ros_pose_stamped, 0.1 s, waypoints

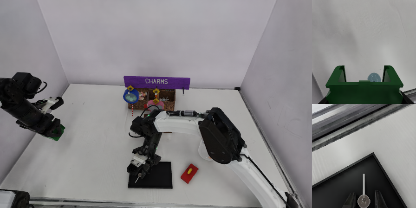R 174 42 17, -55 29 -78, 48 88 -1, 23. L 249 375 180, 25 -8 -97, -33 -94 -1, 74. Camera -163 -11 691, 75 0 -67, 2 -100 2
right_pose: {position: {x: 0.1741, y: 0.0420, z: 0.0167}, orientation: {x: -0.237, y: -0.914, z: -0.078, w: 0.320}}
right_gripper: {position: 0.0227}
left_pose: {position: {x: 0.2489, y: 0.3751, z: 0.1801}, orientation: {x: 0.977, y: -0.169, z: 0.129, w: 0.019}}
left_gripper: {position: 0.0741}

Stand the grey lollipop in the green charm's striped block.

right_pose: {position: {x: 0.1749, y: 0.0401, z: 0.0159}, orientation: {x: -0.237, y: -0.917, z: -0.074, w: 0.313}}
right_gripper: {position: 0.0088}
left_pose: {position: {x: 0.2487, y: 0.3754, z: 0.1797}, orientation: {x: 0.977, y: -0.167, z: 0.129, w: 0.017}}
left_gripper: {position: 0.0683}
